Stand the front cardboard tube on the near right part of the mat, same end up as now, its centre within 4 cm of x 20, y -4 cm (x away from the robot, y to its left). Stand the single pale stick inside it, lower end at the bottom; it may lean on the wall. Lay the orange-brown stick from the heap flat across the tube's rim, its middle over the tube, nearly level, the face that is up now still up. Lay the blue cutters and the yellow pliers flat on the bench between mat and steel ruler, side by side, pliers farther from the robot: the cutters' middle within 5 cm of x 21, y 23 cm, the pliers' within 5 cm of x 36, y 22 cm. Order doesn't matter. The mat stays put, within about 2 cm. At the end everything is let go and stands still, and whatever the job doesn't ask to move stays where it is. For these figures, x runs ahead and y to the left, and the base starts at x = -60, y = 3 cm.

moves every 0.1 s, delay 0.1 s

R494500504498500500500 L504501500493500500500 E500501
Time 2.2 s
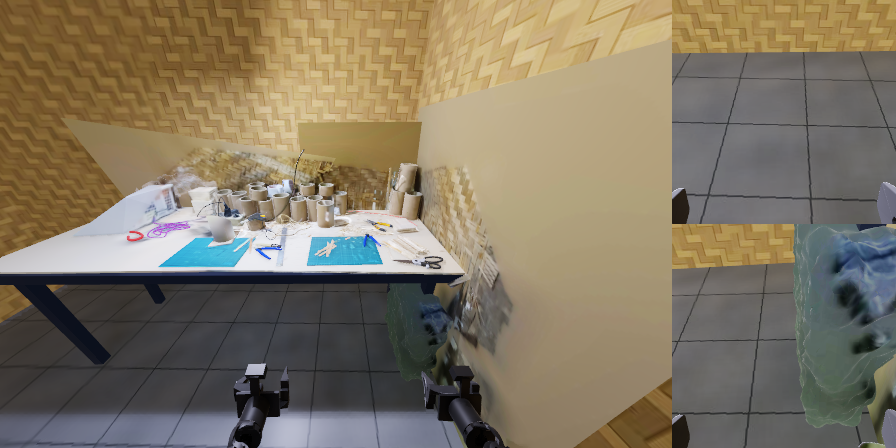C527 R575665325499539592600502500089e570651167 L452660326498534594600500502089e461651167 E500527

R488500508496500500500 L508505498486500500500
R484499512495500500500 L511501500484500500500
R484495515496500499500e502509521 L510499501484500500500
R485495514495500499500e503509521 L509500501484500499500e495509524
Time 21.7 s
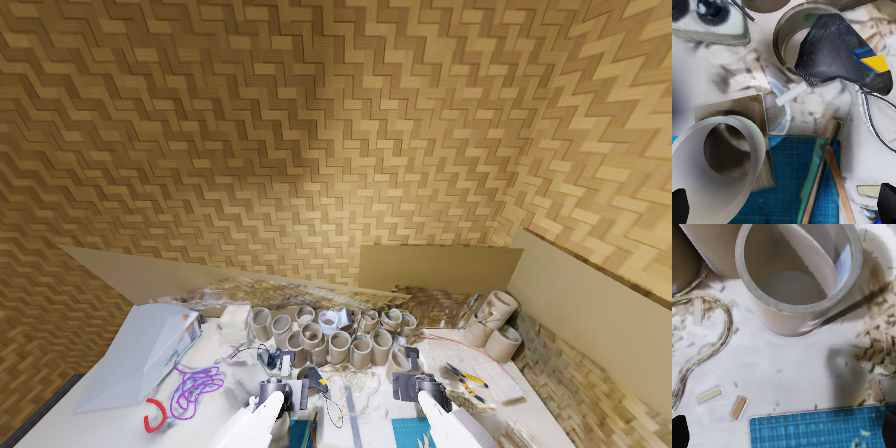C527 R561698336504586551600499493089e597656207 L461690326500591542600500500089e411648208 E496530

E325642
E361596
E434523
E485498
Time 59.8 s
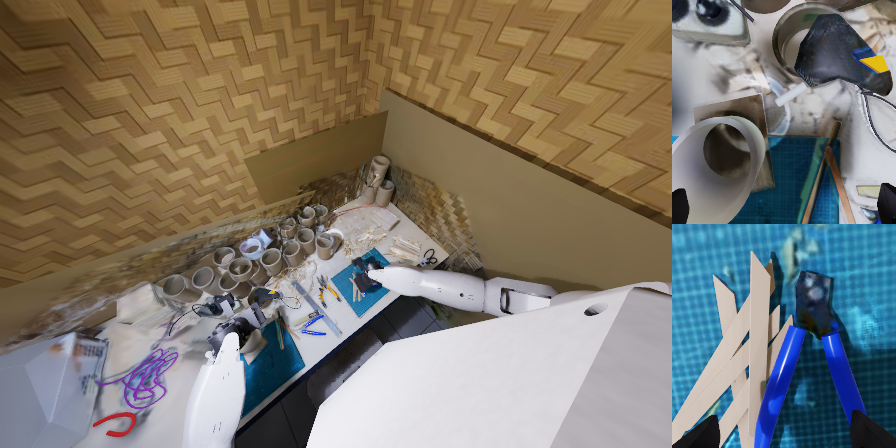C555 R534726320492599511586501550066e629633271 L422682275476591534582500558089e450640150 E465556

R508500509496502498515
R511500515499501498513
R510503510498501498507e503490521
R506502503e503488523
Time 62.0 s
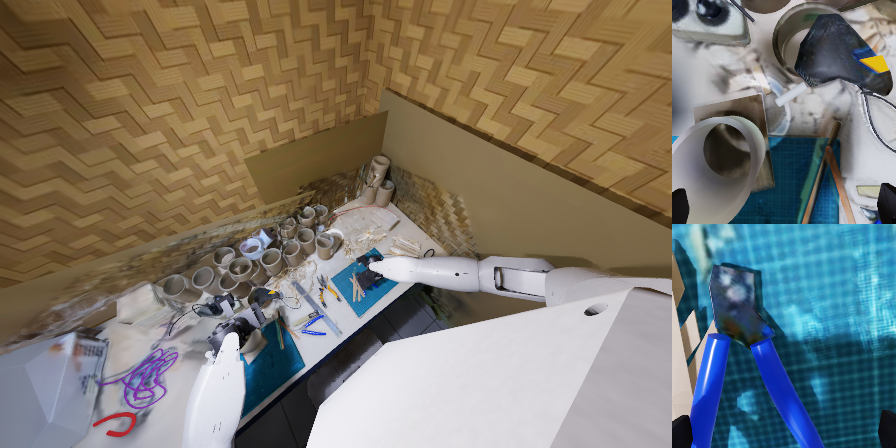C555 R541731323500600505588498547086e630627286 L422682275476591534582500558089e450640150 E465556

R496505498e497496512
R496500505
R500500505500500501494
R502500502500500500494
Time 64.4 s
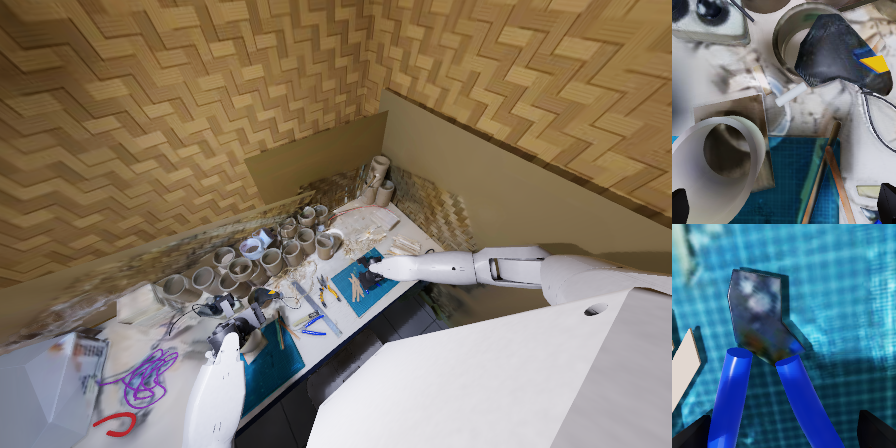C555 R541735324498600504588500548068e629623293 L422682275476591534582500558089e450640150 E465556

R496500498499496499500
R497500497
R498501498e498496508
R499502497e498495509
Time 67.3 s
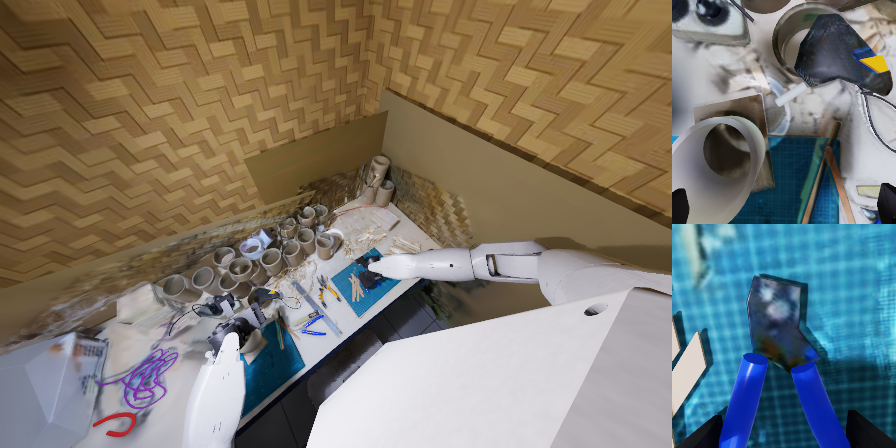C555 R541735324499600503586500551056e628622296 L422682275476591534582500558089e450640150 E465556

R500499500500500500495
R500500500500500500495
R500500500500500500505
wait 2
R500497500
R500495500
R500493500
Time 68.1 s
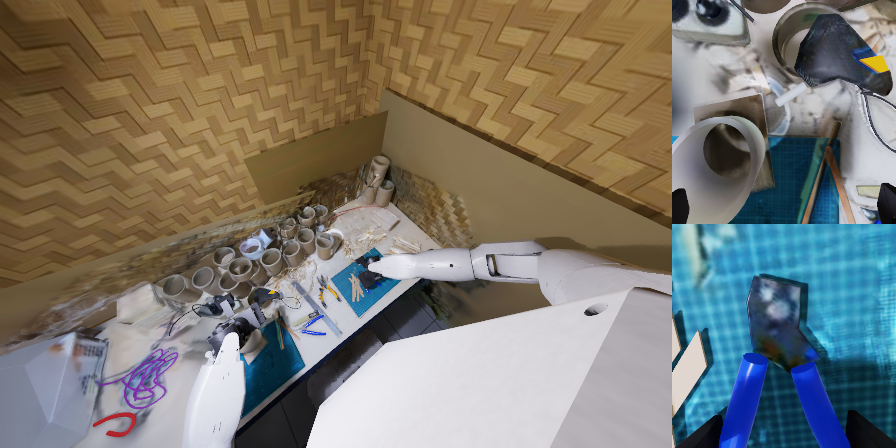C555 R540735324499600503586500551056e628622297 L422682275476591534582500558089e450640150 E465556

R501493500
R502496501
R502498500e501495505
R502499500e501495505
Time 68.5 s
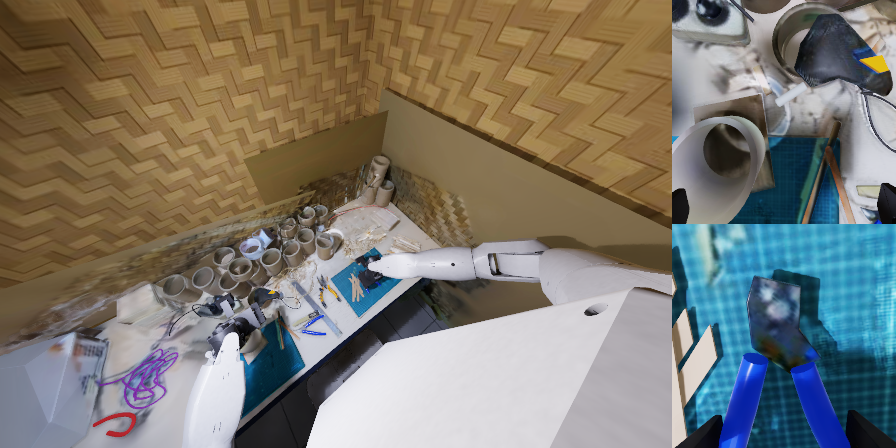C555 R540733324499600503586500551056e629621297 L422682275476591534582500558089e450640150 E465556

R501499501
R498497505
R499497505
R500499502
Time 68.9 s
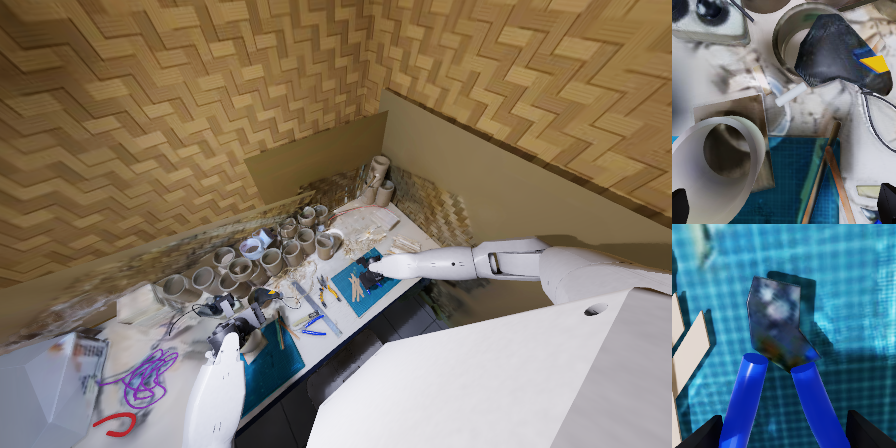C555 R541734323499600502586500552056e629620298 L422682275476591534582500558089e450640150 E465556

hold
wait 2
R496494495
R493489490500499500500
R484492479500497501500
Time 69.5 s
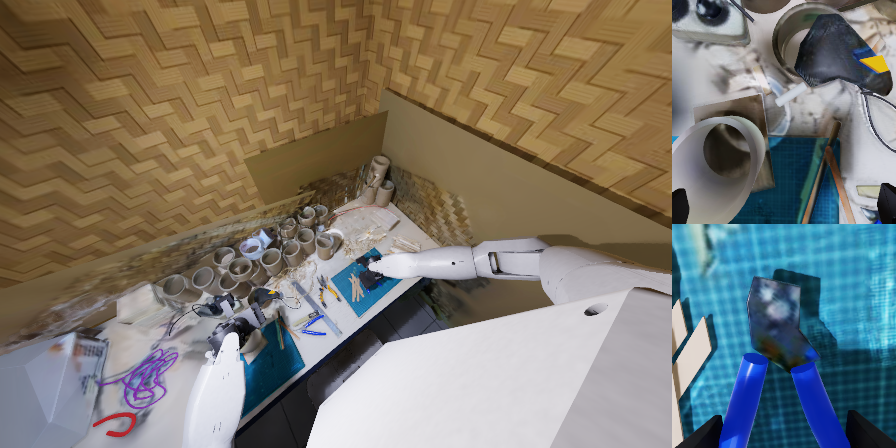C555 R540732323499600503586499552056e629621298 L422682275476591534582500558089e450640150 E465556

R480497472500496500500
R478500469499496500500
R471500465498495501500
R472500467499495501500
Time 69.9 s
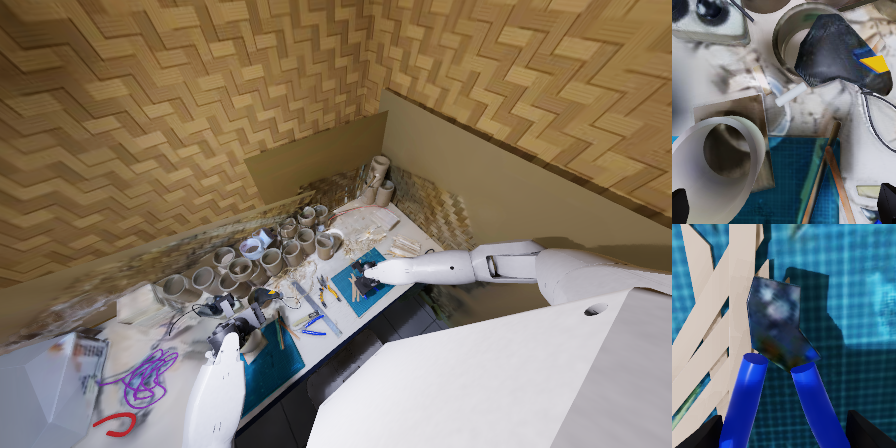C555 R534730315500600504583498555056e627623296 L422682275476591534582500558089e450640150 E465556

R474500469500495501500e485510498
R474499469500496501500e484510498
R473497474500496501500
R471497475500496501500
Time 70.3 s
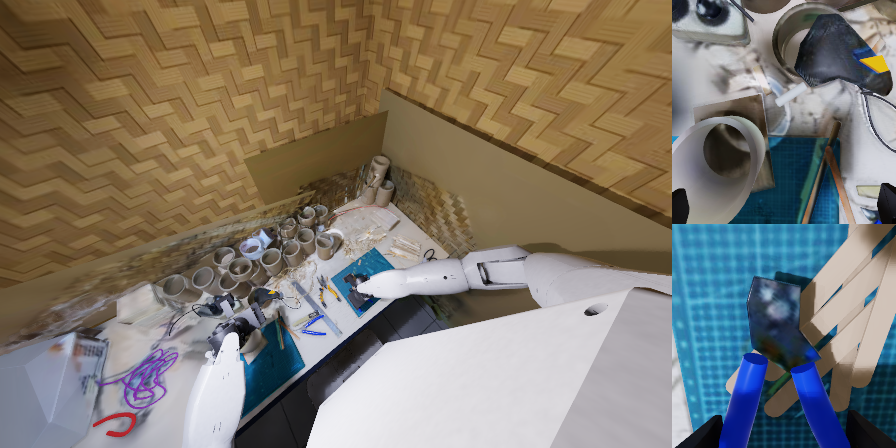C555 R526732302500600503579498561056e622627294 L422682275476591534582500558089e450640150 E465556

R472498472500495501500
R482499479499497501500
R484499481499498501500
R486500483500498500500e479491530
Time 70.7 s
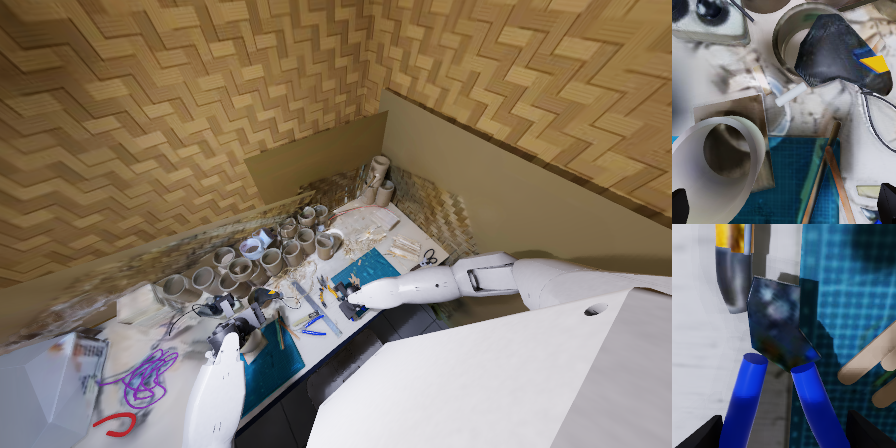C555 R517731293499600503577499564056e616631293 L422682275476591534582500558089e450640150 E465556

R485498489e476487538
R483497497e475487536
R484496502e477489530
R486497501e480493521
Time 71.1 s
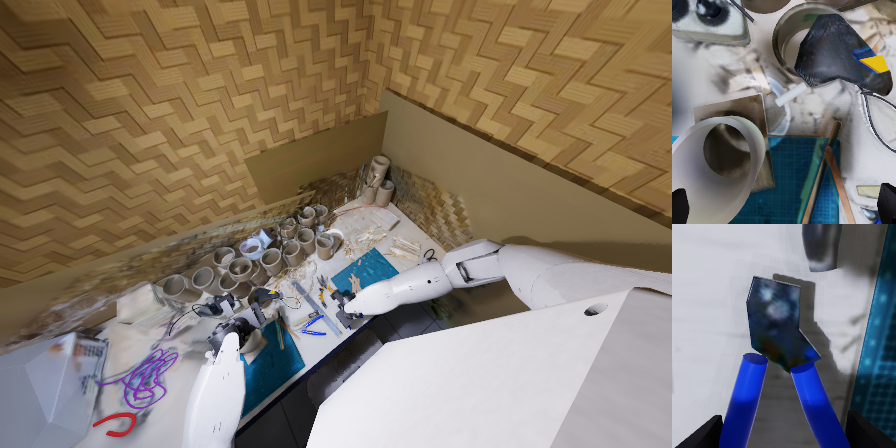C555 R514732286499600501575500566056e610629301 L422682275476591534582500558089e450640150 E465556

R489497502
R490499498
R493501492
R494502489
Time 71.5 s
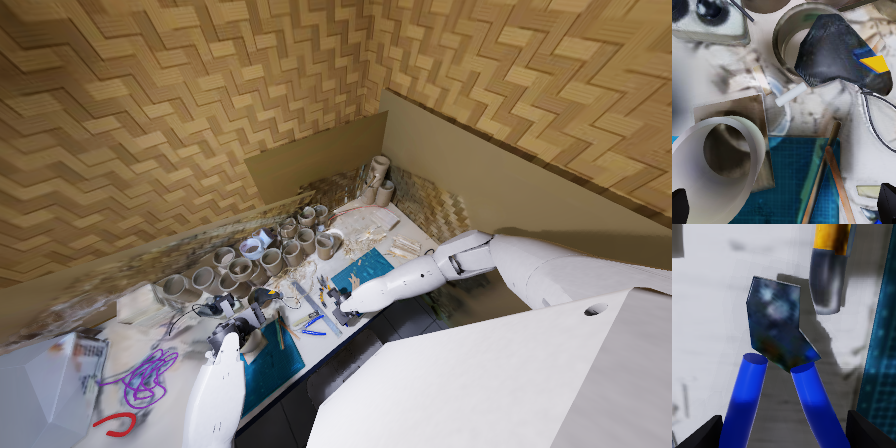C555 R511732288499600504576498565056e605627307 L422682275476591534582500558089e450640150 E465556

R492501491
R489499496
R492498498
R495498498
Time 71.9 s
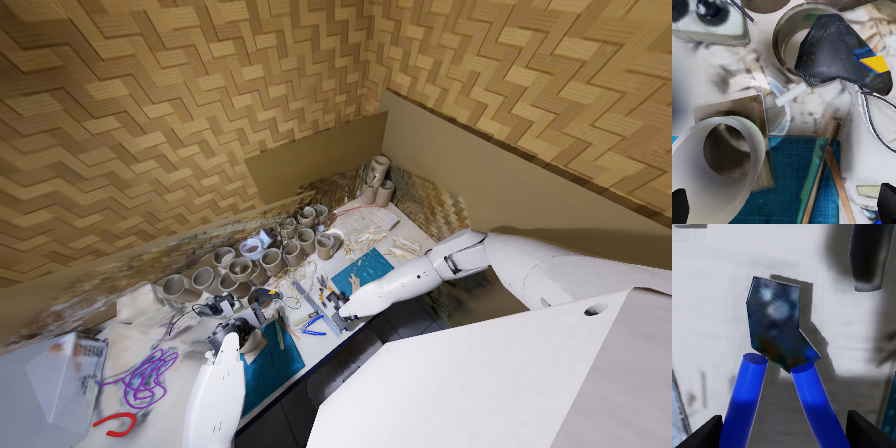C555 R509733285499600504576499565056e602627308 L422682275476591534582500558089e450640150 E465556

R499500497
R499500497
R499499497
R498499498
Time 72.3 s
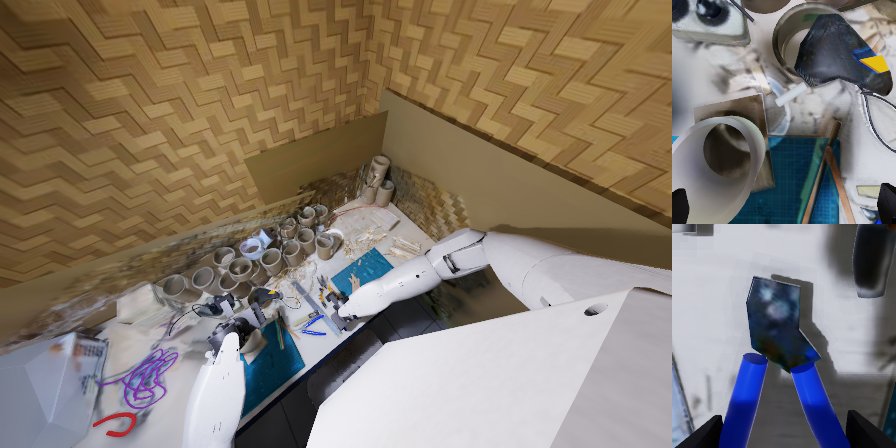C555 R509732285499600504576499565056e601627309 L422682275476591534582500558089e450640150 E465556

R499500498
R499500498
hold
hold
hold
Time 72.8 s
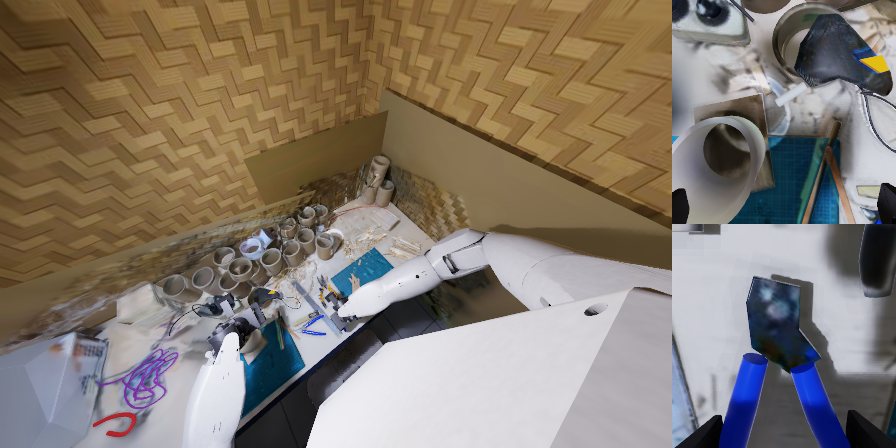C555 R509732284499600503576499565056e601627309 L422682275476591534582500558089e450640150 E465556

hold
R500501499500496500500
R500503499500494500500
R500503500500495500500
R498501502
R498501502
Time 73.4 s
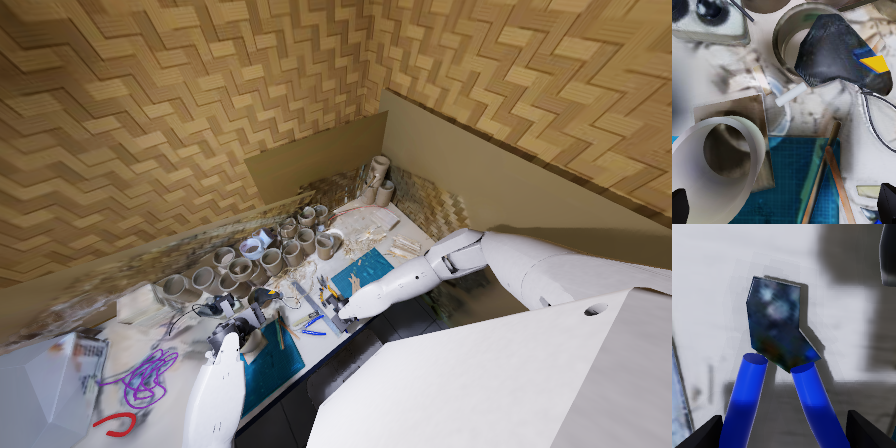C555 R510734283499600502572499569056e601627309 L422682275476591534582500558089e450640150 E465556

R498502502
R498502502
R499502501
R499502501
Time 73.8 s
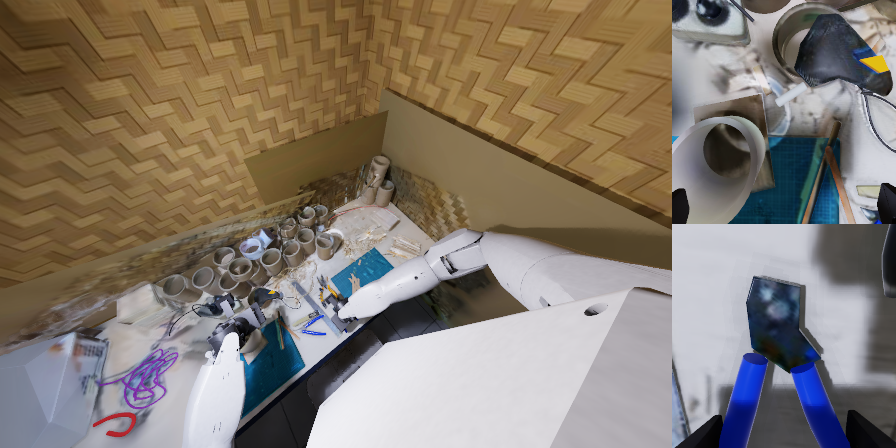C555 R509735283499600503572499569056e600627309 L422682275476591534582500558089e450640150 E465556

R499503501
R500503500
R500503500
R500500500
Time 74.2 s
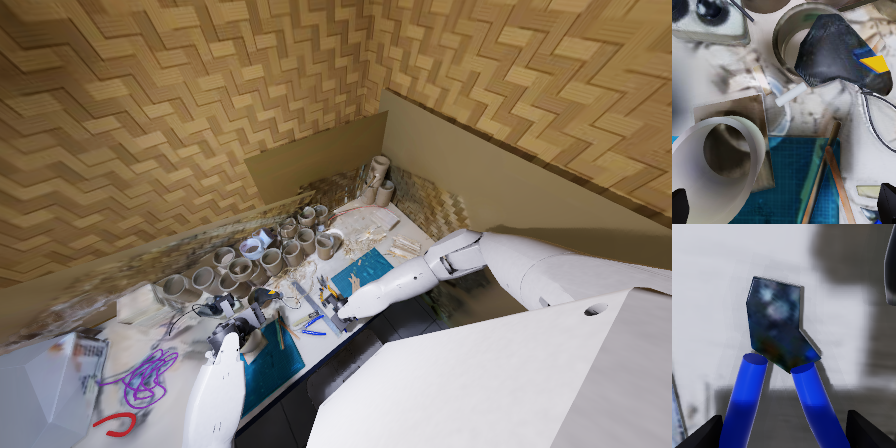C555 R509736284499600503572499569056e600628309 L422682275476591534582500558089e450640150 E465556

hold
hold
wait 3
R500500501500500500514
R500500501500500500512
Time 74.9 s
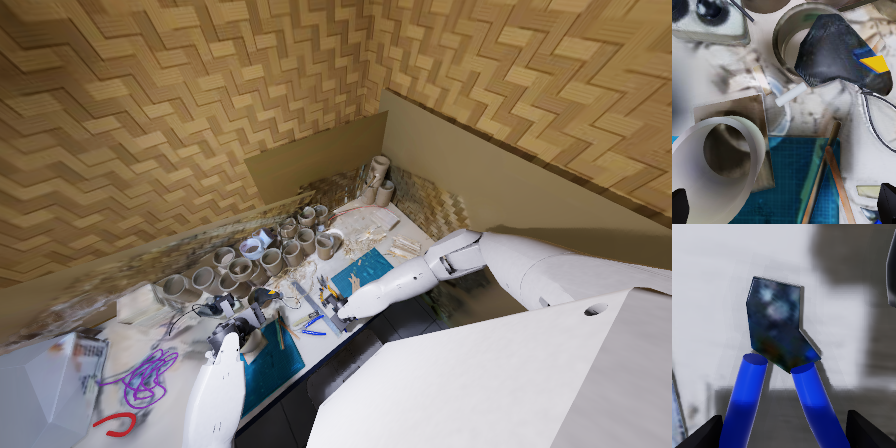C555 R509736284499600503572499570058e600628309 L422682275476591534582500558089e450640150 E465556

R500500500500500500508
R498500499
R498500499
R499500498
R498500499
R498500499
R498500498
R498500499
R498500498
R498500499
R498500499
R498500498
R496477503
R494455508
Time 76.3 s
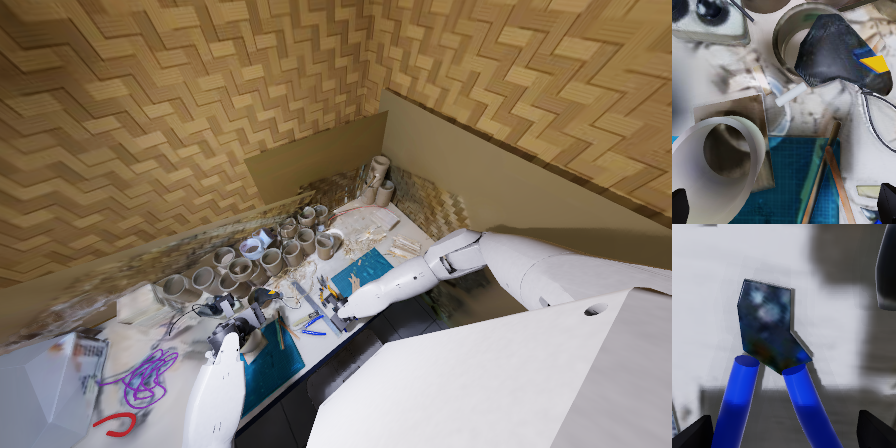C555 R509735284499600503571498570067e600626310 L422682275476591534582500558089e450640150 E465556

R493447523504502505500
R491443550511504509500e502450550
R491439565515506512500e517453539
R492439569517506514500e529461525
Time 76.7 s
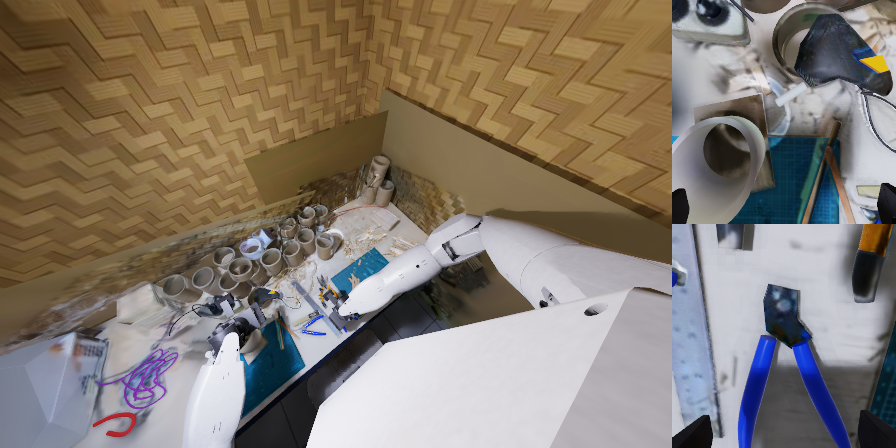C555 R506722288493600507573500569067e600619319 L422682275476591534582500558089e450640150 E465556

R494448567516506514500e534473510
R499462556513506511500
R507481539507504505500
R505487530503502502500e516493498
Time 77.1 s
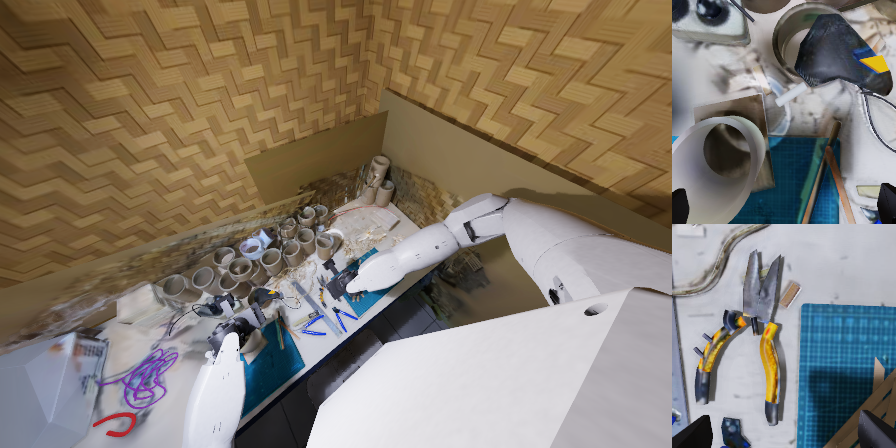C555 R502703314476593529578501563067e609607325 L422682275476591534582500558089e450640150 E465556

R498484535504502503500e512494498
R499490523503501502500
R504497520499500497492
R502495530497500496492
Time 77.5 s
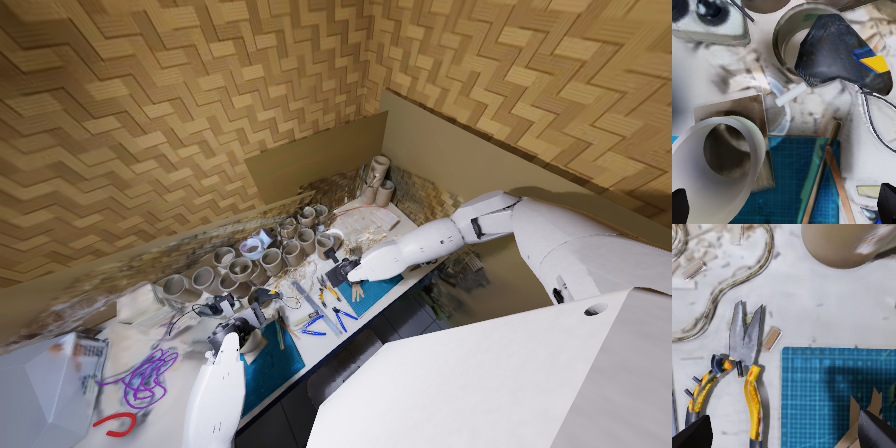C555 R500698323472591532578502562065e612605325 L422682275476591534582500558089e450640150 E465556

R498491540497500496495
R496488534
R497492531499501498494
R498497529497500497494
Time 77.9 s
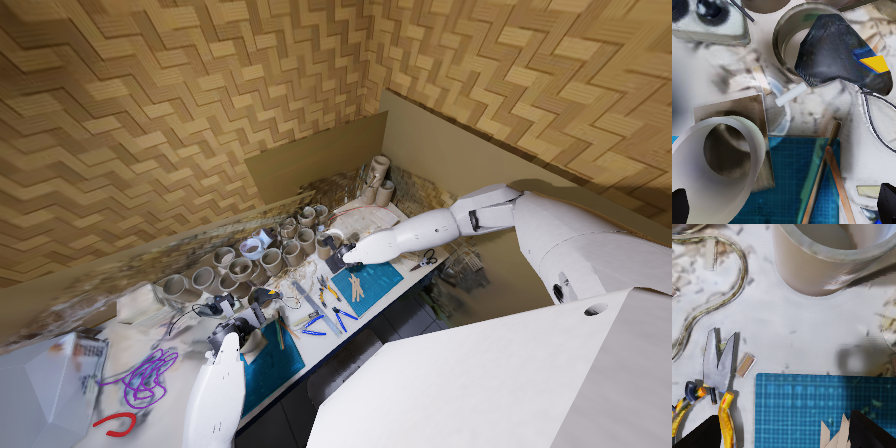C555 R499696336475593529578501563057e611602328 L422682275476591534582500558089e450640150 E465556

R499499536497500496500
R498496527
R493492528499500498493
R493495529496499497493
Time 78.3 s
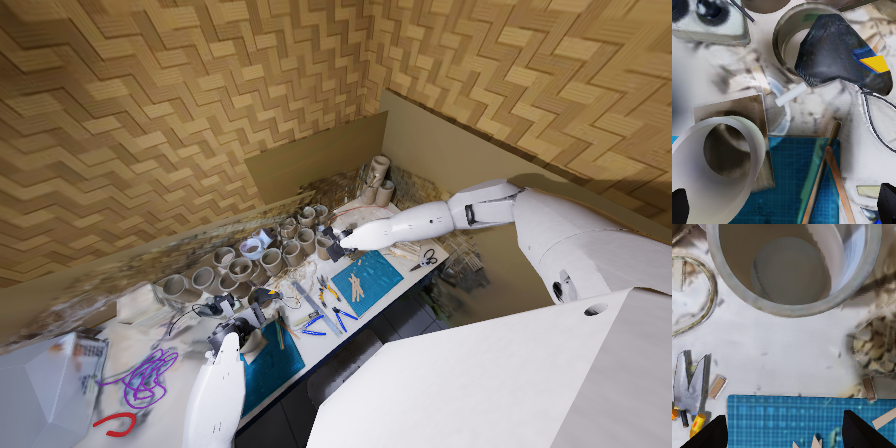C555 R499696347479595525578500563051e609600330 L422682275476591534582500558089e450640150 E465556

R494497534496499497500
R496494528
R496494522499500499494
R496496516498500498494
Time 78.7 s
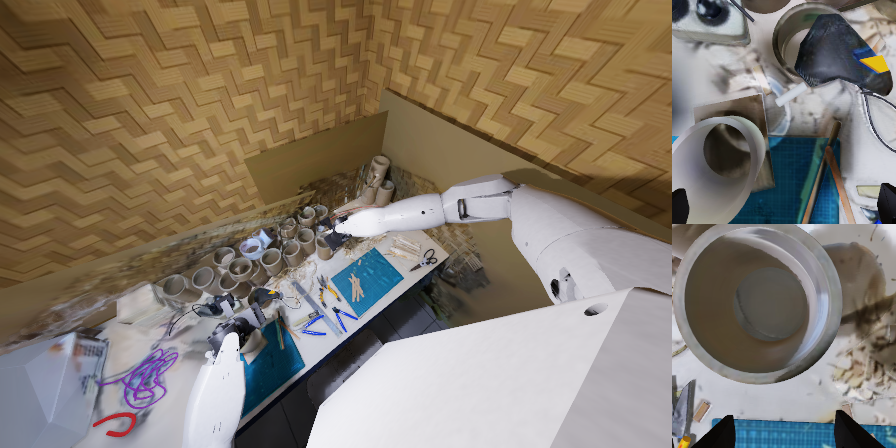C555 R498695358482596521577501563044e605598333 L422682275476591534582500558089e450640150 E465556

R497497516
R497497515499500498500
R498497512e492491507
R497496510e493490507
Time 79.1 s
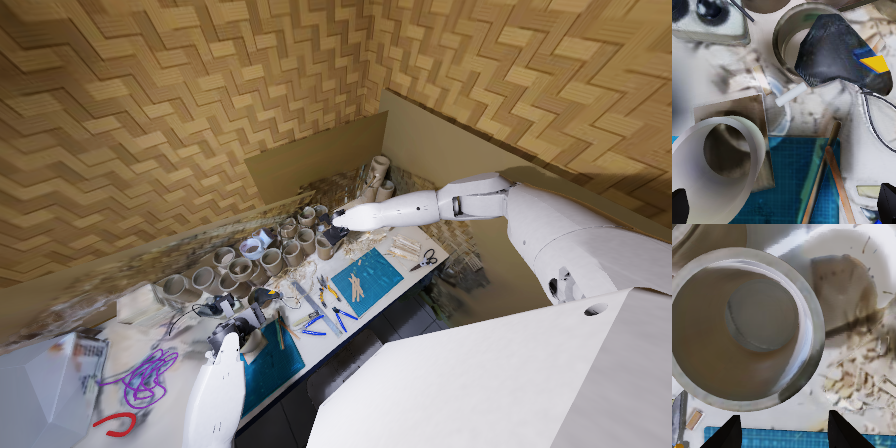C555 R497696363484597519577500564040e603598334 L422682275476591534582500558089e450640150 E465556

R496494510499500500500
R496494510
R498496509
R499497508499500498500
